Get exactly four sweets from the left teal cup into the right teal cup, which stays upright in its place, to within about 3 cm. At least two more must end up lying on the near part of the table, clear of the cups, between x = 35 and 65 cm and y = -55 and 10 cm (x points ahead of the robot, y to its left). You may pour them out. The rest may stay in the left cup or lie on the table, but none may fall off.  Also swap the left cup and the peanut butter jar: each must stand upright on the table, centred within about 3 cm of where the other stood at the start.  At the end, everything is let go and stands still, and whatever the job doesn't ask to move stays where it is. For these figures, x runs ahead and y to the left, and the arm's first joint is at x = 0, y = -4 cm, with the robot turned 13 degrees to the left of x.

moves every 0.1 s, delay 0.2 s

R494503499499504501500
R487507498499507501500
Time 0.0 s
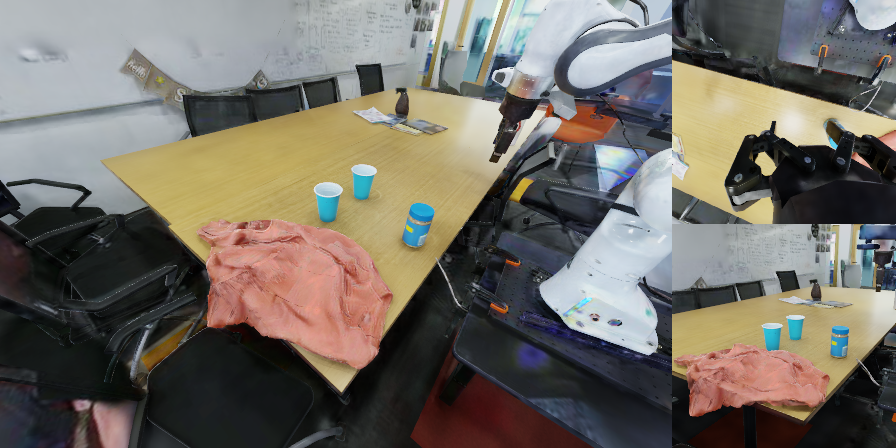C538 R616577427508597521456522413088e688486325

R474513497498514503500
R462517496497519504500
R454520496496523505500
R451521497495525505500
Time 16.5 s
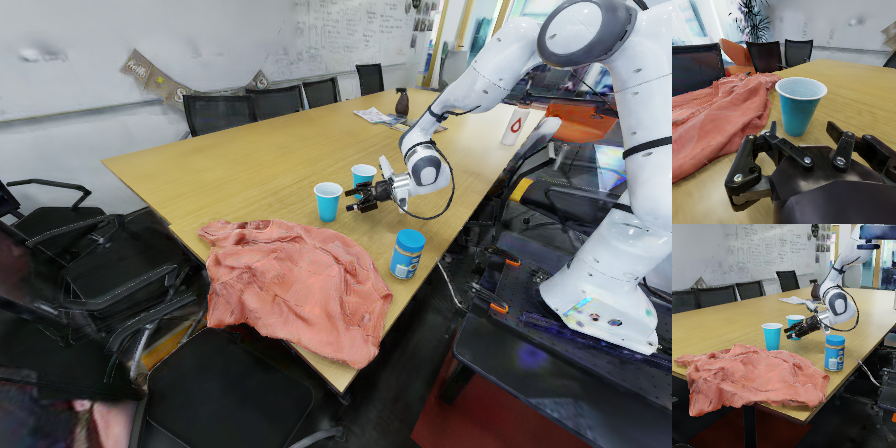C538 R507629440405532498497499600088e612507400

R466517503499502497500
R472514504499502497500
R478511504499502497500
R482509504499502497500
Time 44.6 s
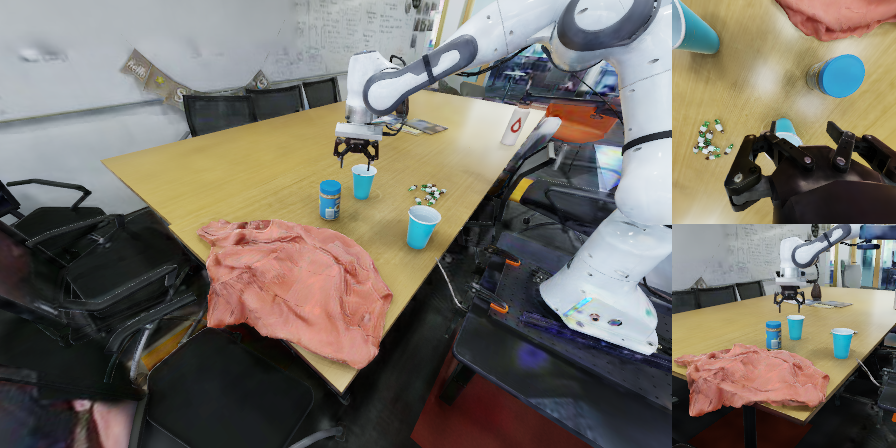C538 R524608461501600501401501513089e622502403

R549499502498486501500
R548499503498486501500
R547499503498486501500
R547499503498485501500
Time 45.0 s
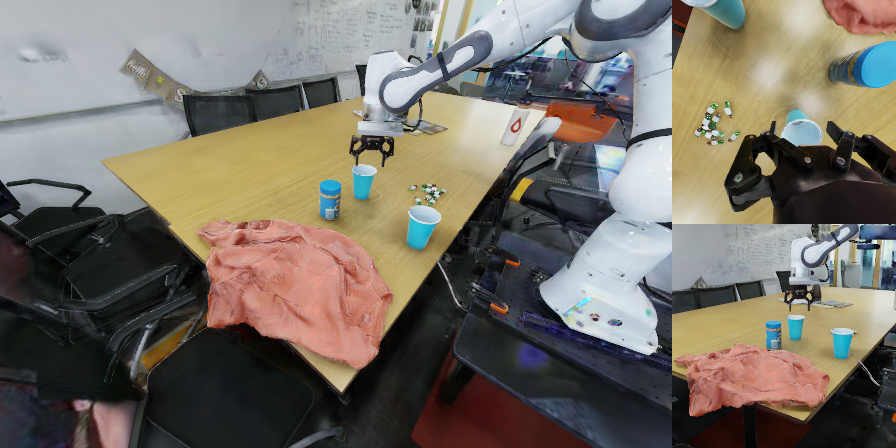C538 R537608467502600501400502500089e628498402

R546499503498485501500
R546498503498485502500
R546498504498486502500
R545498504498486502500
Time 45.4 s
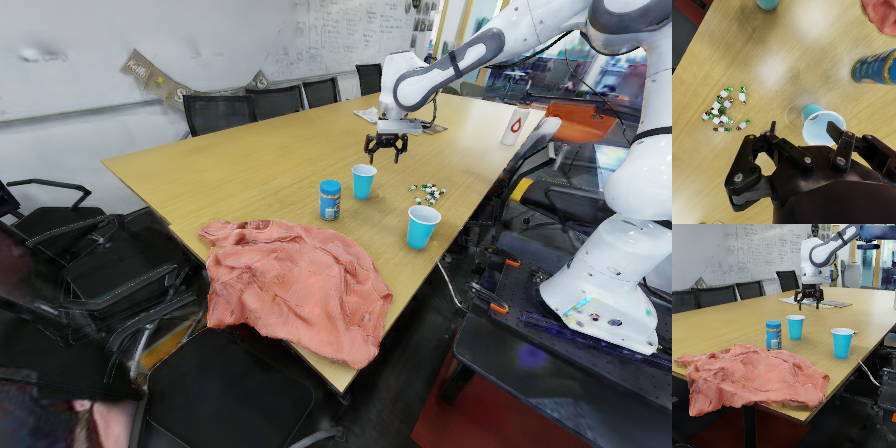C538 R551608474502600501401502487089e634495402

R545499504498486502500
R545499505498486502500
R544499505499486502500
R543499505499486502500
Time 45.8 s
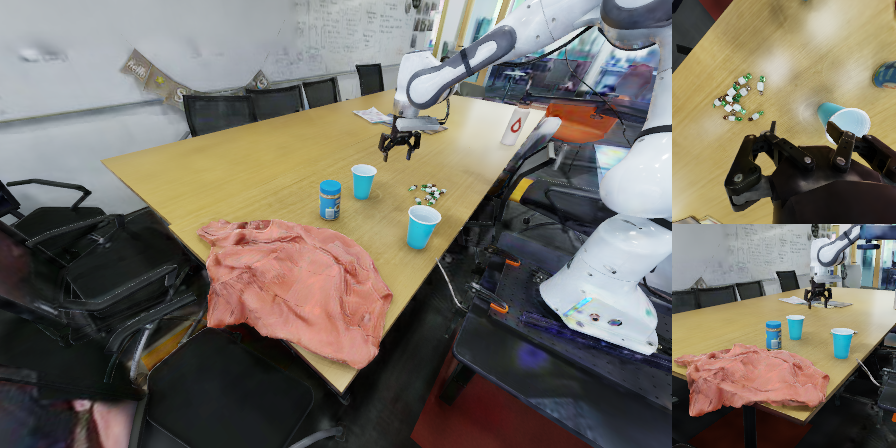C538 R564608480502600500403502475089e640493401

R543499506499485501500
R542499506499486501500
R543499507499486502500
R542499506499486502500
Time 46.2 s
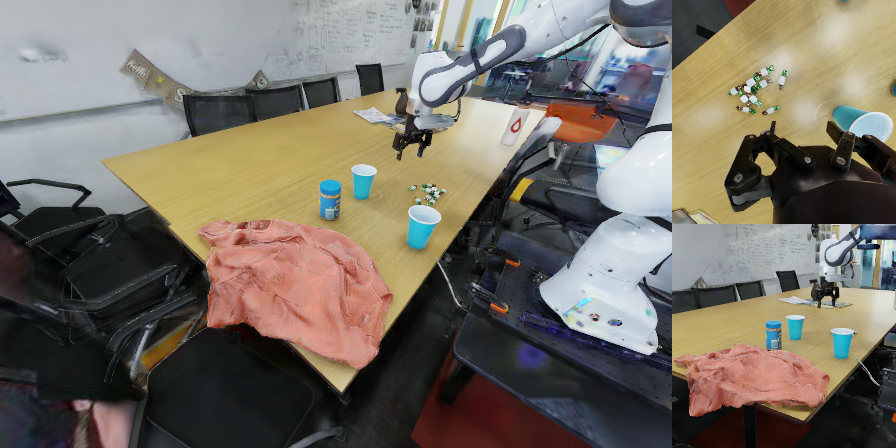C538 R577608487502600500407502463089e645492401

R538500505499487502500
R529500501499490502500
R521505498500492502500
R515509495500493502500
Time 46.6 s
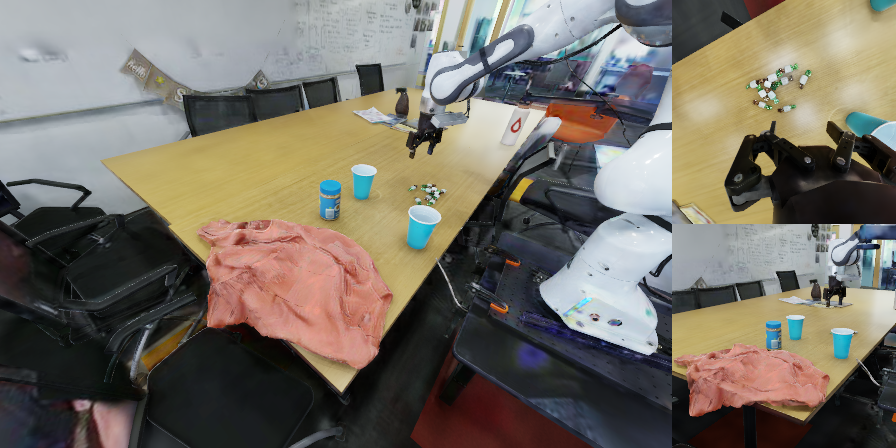C538 R589608492502600500412502453089e648492402

R511512493500494502500
R510512493499495502500
R507510493499496502500
R504511493499496502500
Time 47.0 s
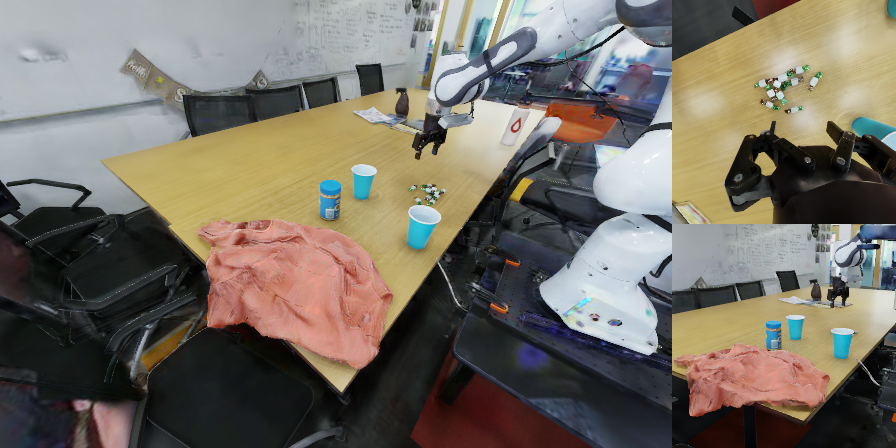C538 R594610494502600500414502449089e650492402

R501512493500497502500
R500513493500497502500
R500514493500497502500
R500514493
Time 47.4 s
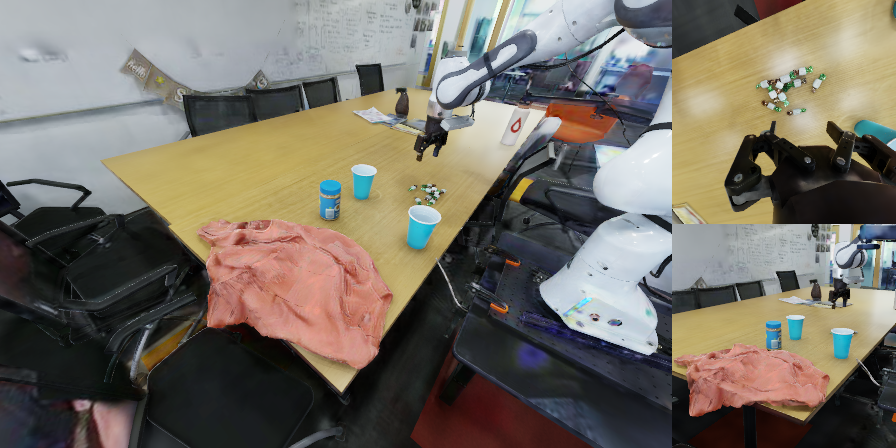C538 R595612494502600500415501448089e650492403

R500511493
R500508493
R501506494
R501504494
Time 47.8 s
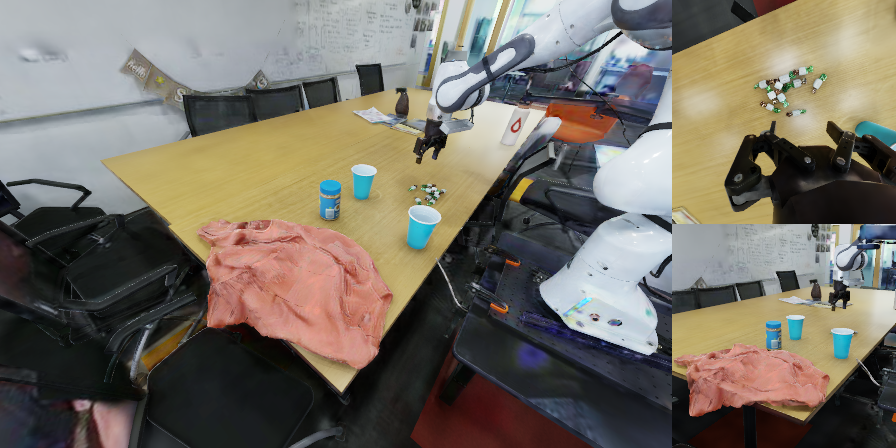C538 R595615494501600499415500448089e650493404

R501503494
R500502495
R500502495
R500502495
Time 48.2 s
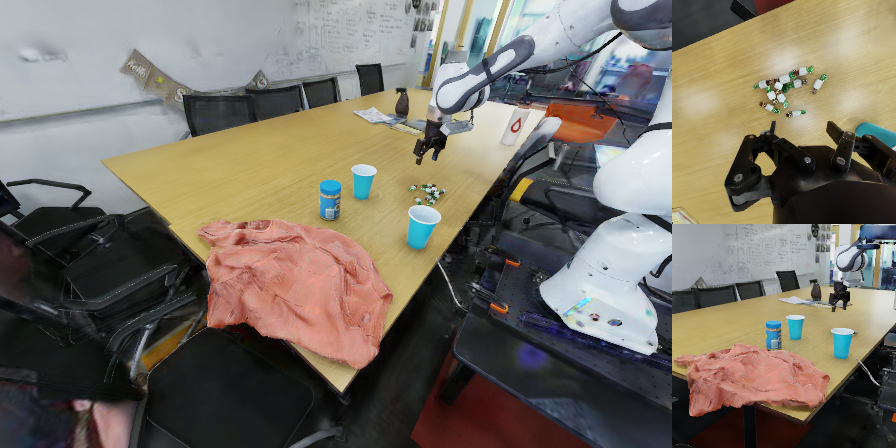C538 R595615493500600500415500447089e650493404

R500502495
R500502495
R500502495
R501501495
R501499496
R500498497
R500497497
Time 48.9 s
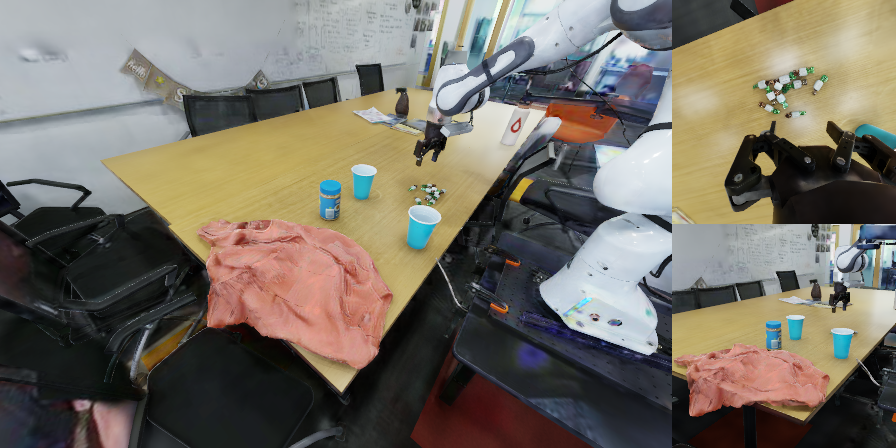C538 R595617493500600500416500446089e650493404

R500496497
R500496497
R501496498
R501496498
R501496498
R500496498
R500496497
R500496497
R500497497
R500497497
R500498498
R500498498
R500498498
R500498498
R499500498499505500460
R498502499500509500460
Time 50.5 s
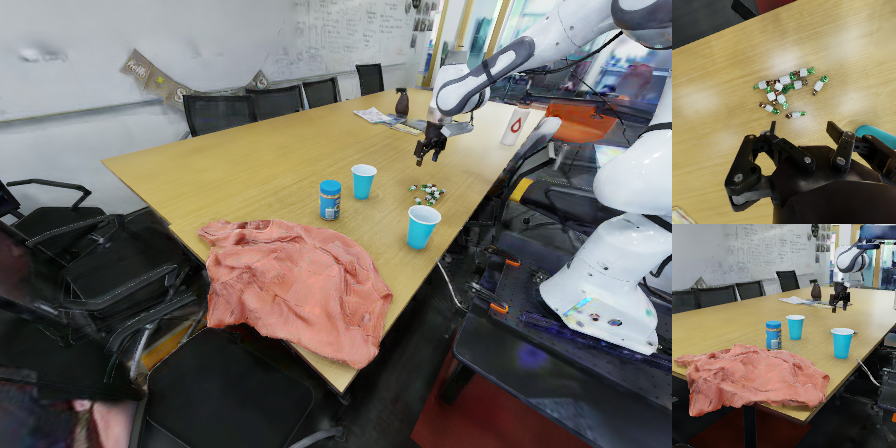C538 R595616492501600500416501446089e650493403

R497506501500516500460
R495509502500523500470
R494511502500527500479
R493514503499530500488
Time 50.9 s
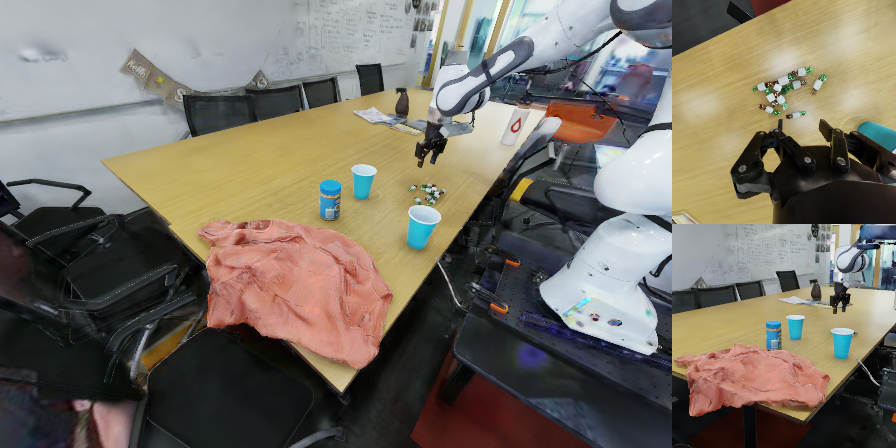C538 R595617493501600500411500455058e649493403

R492516504499530500500
R491517505499531500500
R490518506499531501500
R490518507499531501500
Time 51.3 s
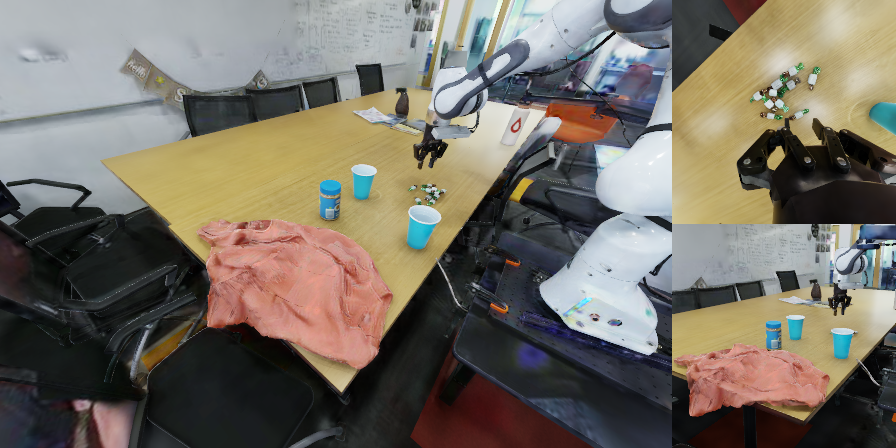C538 R594620492501600500401501484046e646494404

R490518508499531501500
R490519509499531500500
R489519510499531500500
R488519510499530500500
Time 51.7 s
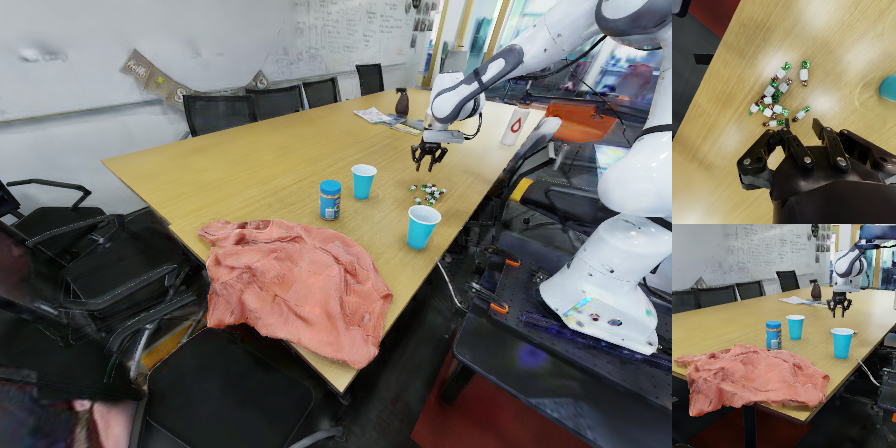C538 R594623493501600500400501509046e644495405

R488520510499530501500
R488520510499531501500
R489520509499531501500
R489520509499531500500
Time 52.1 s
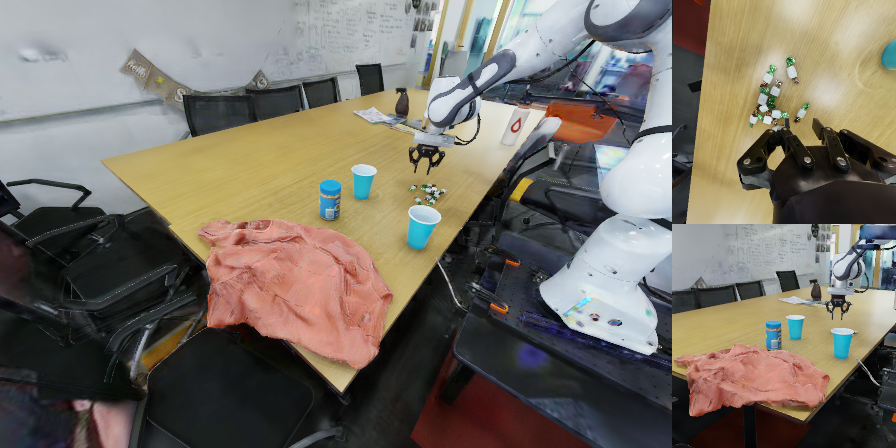C538 R592626494500600500407500537046e642497406

R489522509499529500500
R488523508499528500500
R489531507499522500500
R491538506499517500500
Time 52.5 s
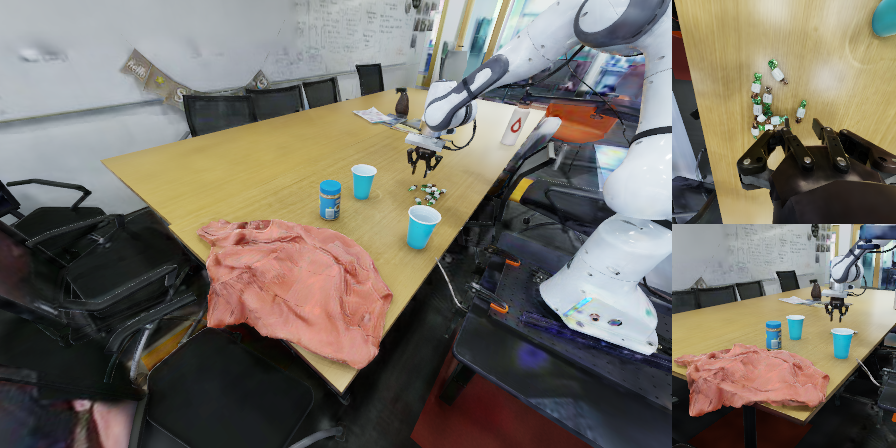C538 R591630496500600500422500563046e639499408

R492541506499511500500
R493540505498507500500
R493533505498505500500
R493527506499504500500
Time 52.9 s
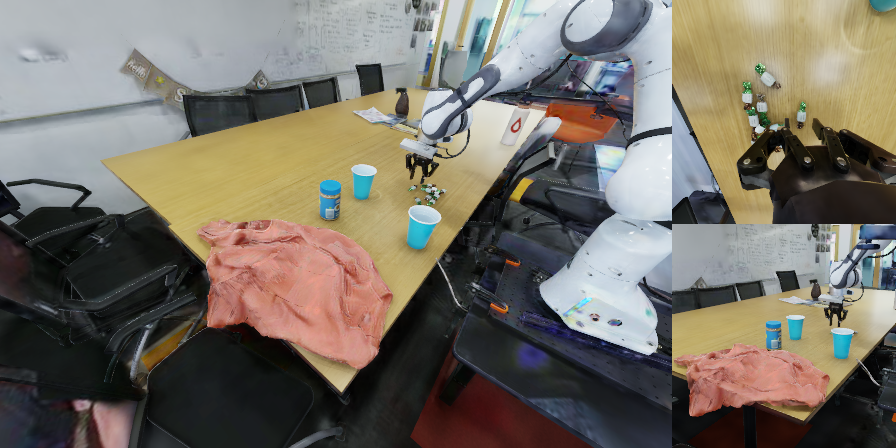C538 R591638496500600500428500569046e637502410

R492521505499504500500
R492518504499503500500
R493516504499503500500
R493516504499503500500
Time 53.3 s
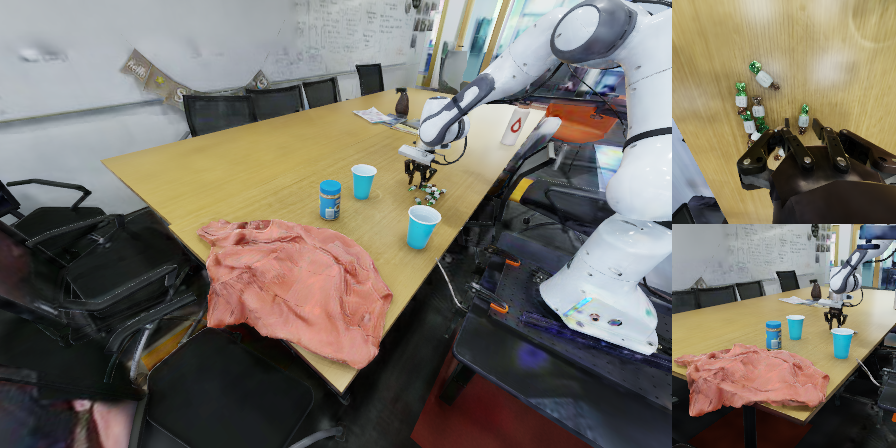C538 R590642496500600500429500570046e636505413

R494516503499503499500
R494516503499503499500
R493516503499503499500
R493515503499503500500
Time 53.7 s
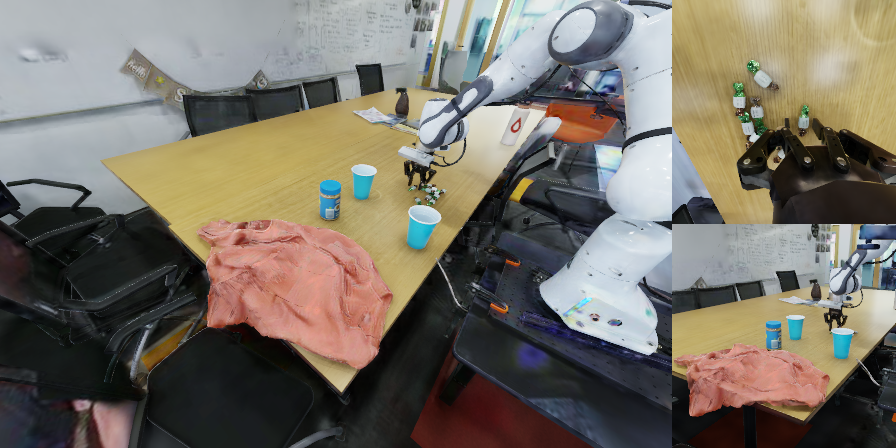C538 R590644496500600500429500570046e636506413

R494515503499503500500
R494514503499503500500
R494510503499503499460
R494506503498503499460
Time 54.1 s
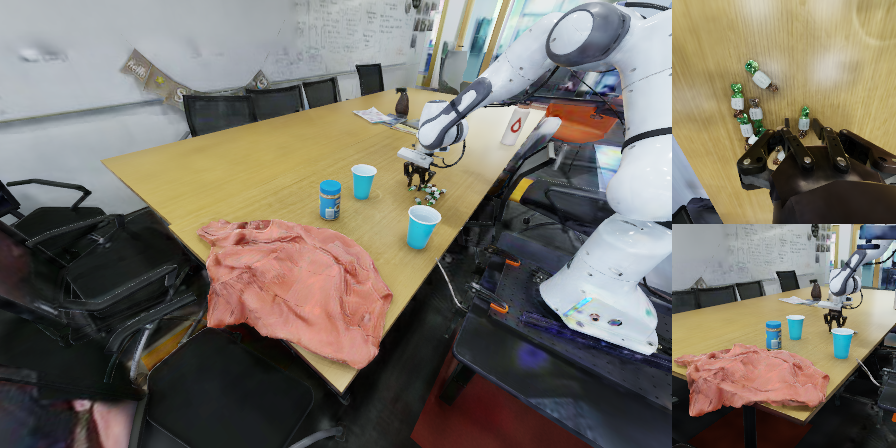C538 R590645496500600501429499570046e635507414

R494505503498503499460
R495504501498503499466
R495506500498503499475
R496506499498503499483
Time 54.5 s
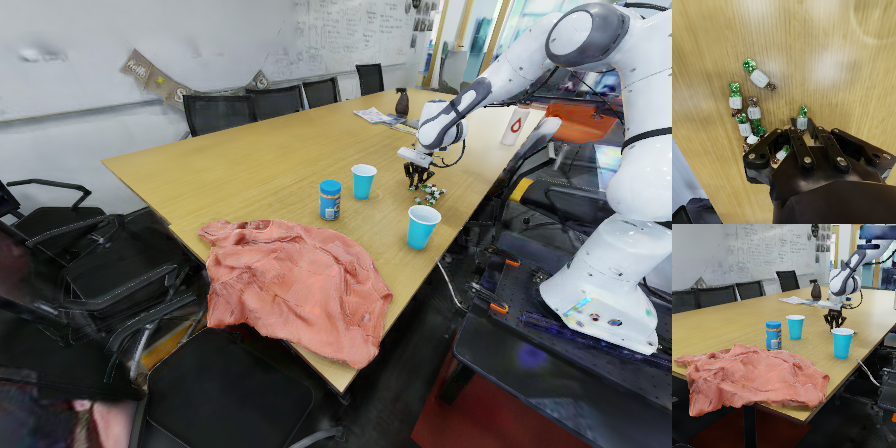C538 R590644497499600501429499570017e635507414

R496499498498503499484
R496493498498503499484
R495479498498502499490
R495467496497502499490
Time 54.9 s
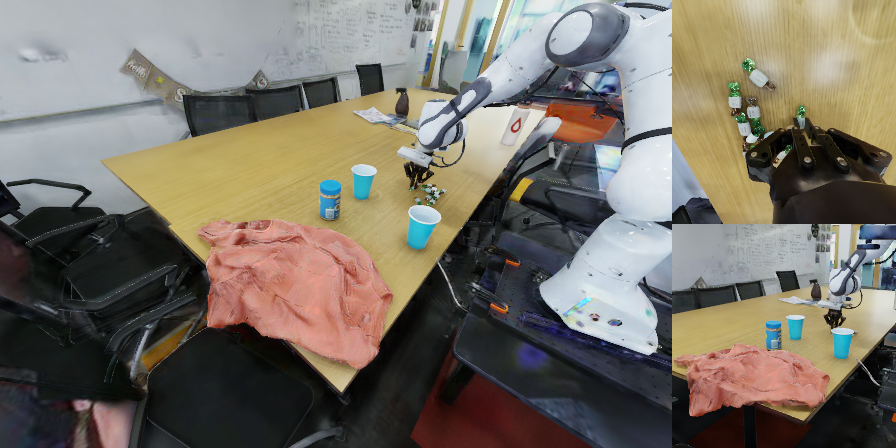C538 R590643498499600502429498570017e635506413

R487461492496500499490
R480460487496498499490
R470466483496495499490
R463472481496493499490
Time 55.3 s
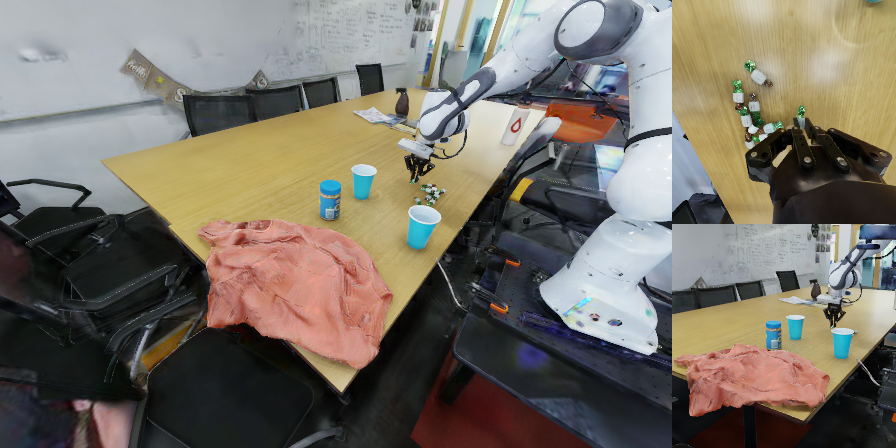C538 R588633499499600503429498570017e635502410

R460478480496492499490
R460480482496492499490
R461480483496491499490
R462480485496491498490
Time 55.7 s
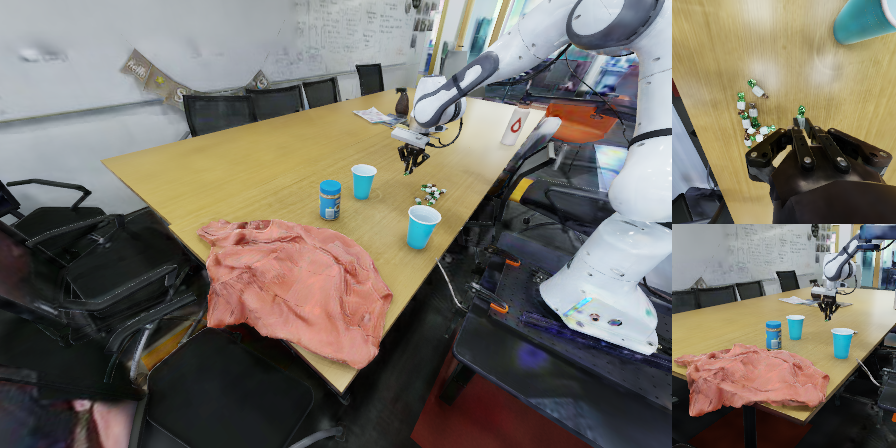C538 R576623494499600503424497565017e633498405

R462479485496491498490
R461479486497491498490
R460481486497491498490
R460483486497491498490
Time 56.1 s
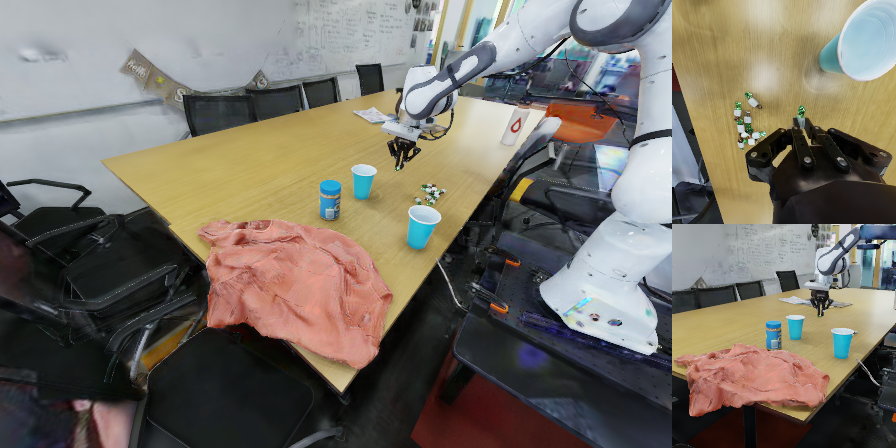C538 R565616490499600502418498558017e630497403

R460488486497491498490
R459492486497491498490
R458498487497491498490
R459504489497491497490
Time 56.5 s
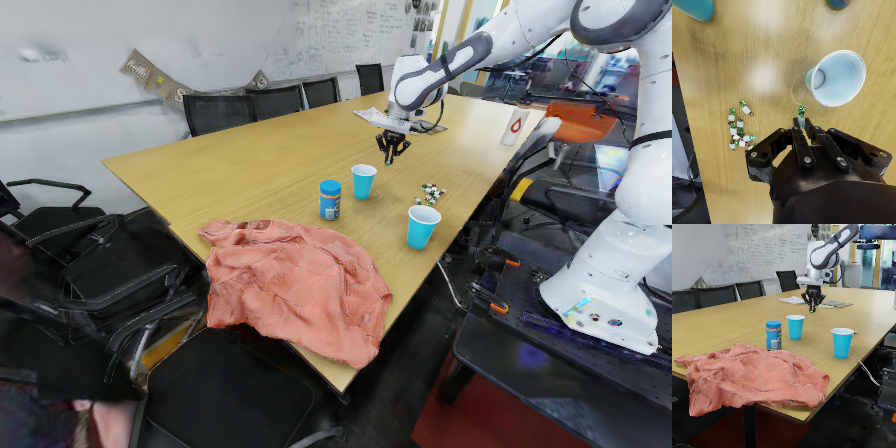C538 R552610485498600502414497550017e627497401

R468508494497493497490
R473511497497494497490
R477511499498495497490
R480511500498496497490
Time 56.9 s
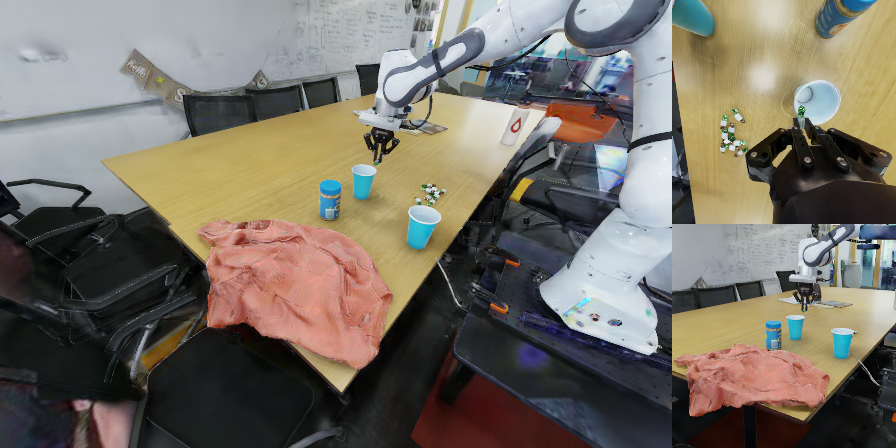C538 R541608480498600501410498544017e623499400

R482510500498496497490
R485510501499496497490
R490509502499497496490
R492509503499498496490
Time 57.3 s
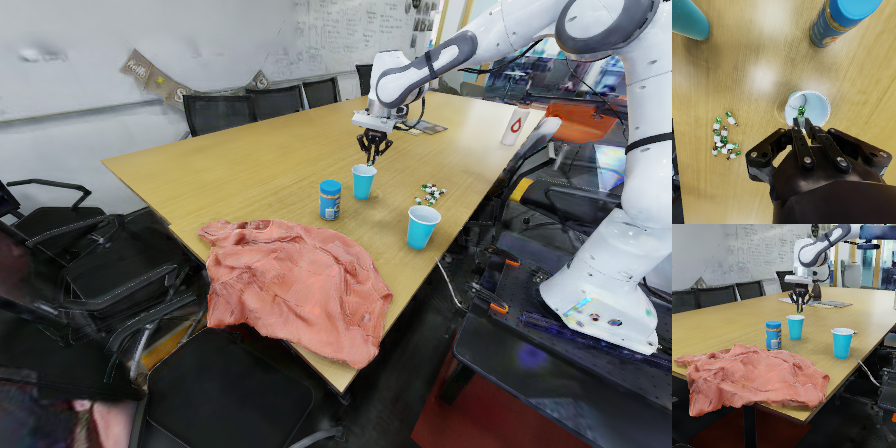C538 R536609479497600500409497540017e621501401

R493509502499498496490
R492509502499498496490
R491509501499498496490
R492509501499498496490
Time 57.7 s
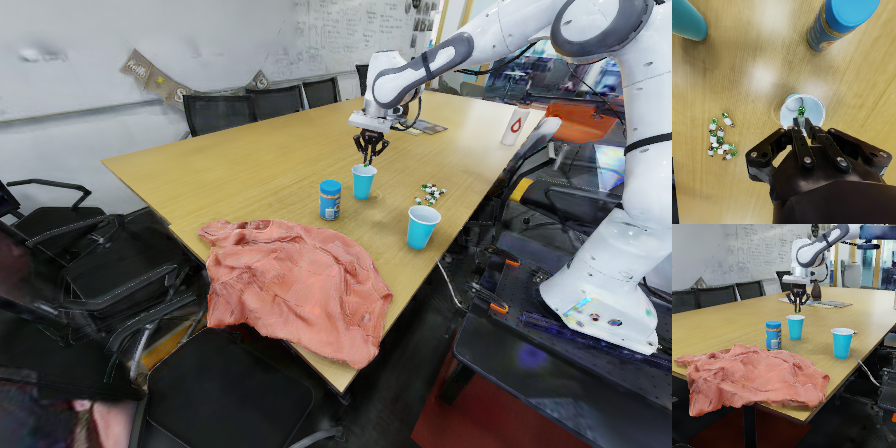C538 R533609478497600500408497539017e619502401

R494509502499498496490
R497509503499499497490
R500509504499499497490
R501508504499500497490
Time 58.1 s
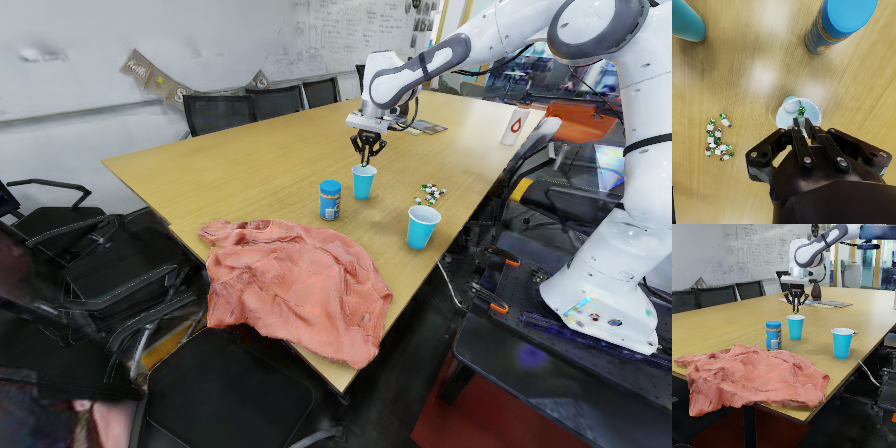C538 R531609477497600500407497538017e618503401

R501508504499500497490
R501508504499500497490
R501508504499500497490
R501508504499500497490
R500508504499500497490
R499506503
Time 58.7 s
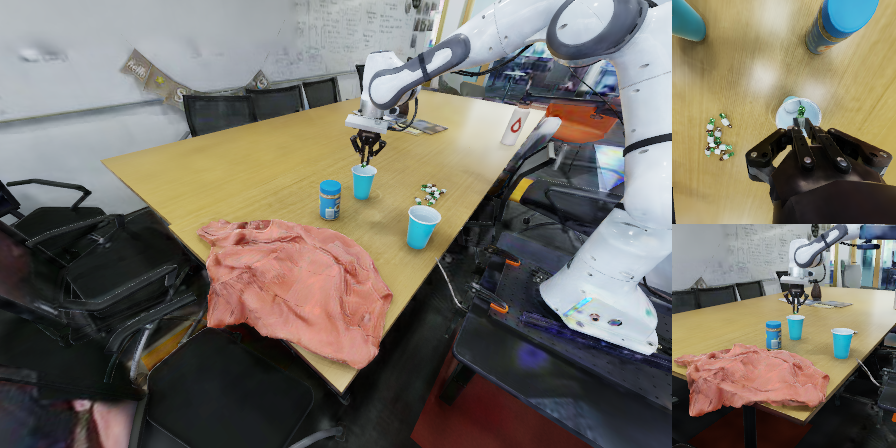C538 R531610478499600500407499537017e618504402

R499503502
hold
hold
hold
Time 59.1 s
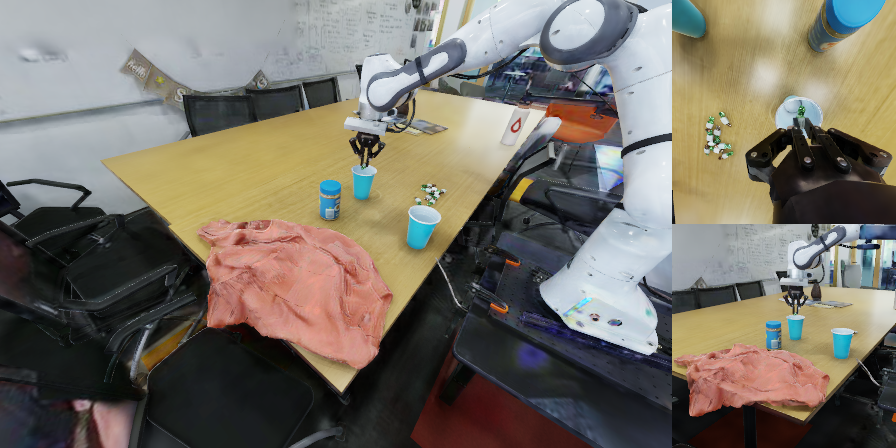C538 R531611479500600500407500536017e617506403

hold
hold
hold
hold
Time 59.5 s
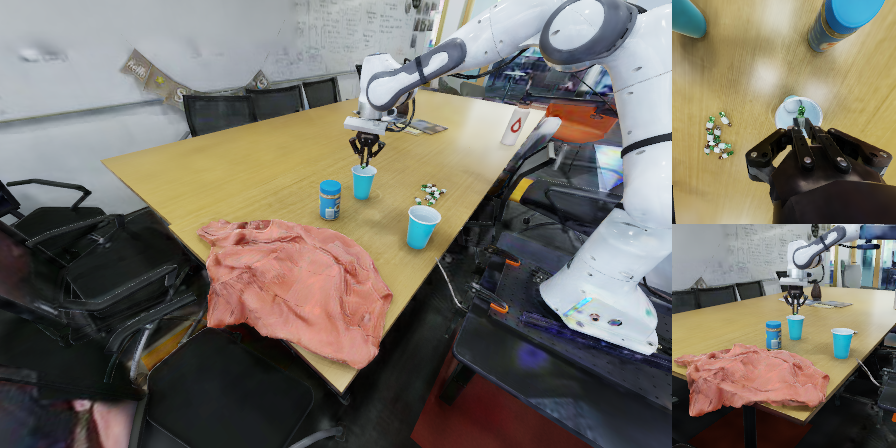C538 R531611479500600500407500536017e617506403

hold
hold
hold
hold
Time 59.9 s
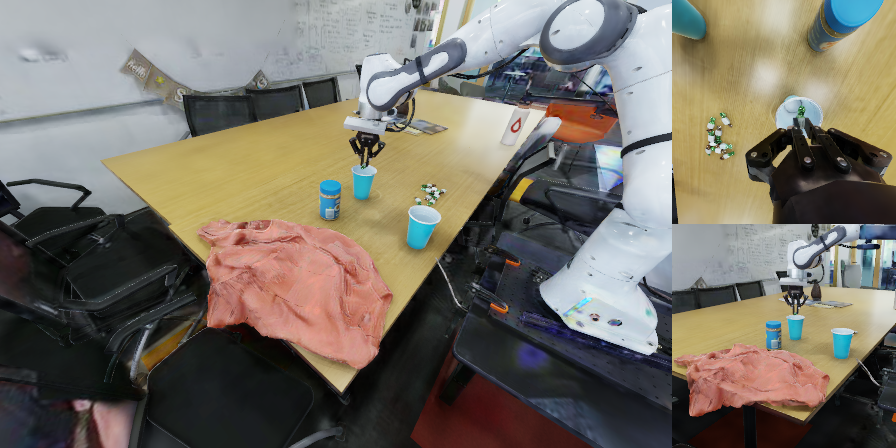C538 R531611478500600500407501537017e617506404

R501505502
R501510503
R502519503
R501527504
R500531505
R498532505
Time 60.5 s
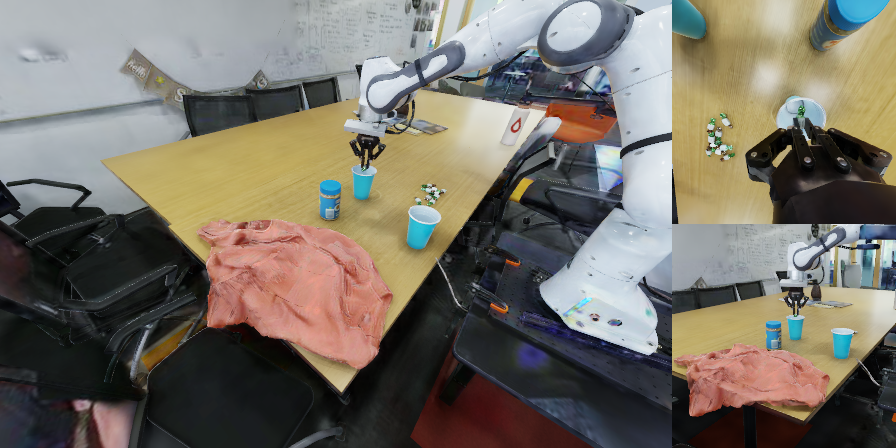C538 R532615478502600498407502537017e617508405

R498528505
R498523505
R499514505502500501514
R499506505502500501511
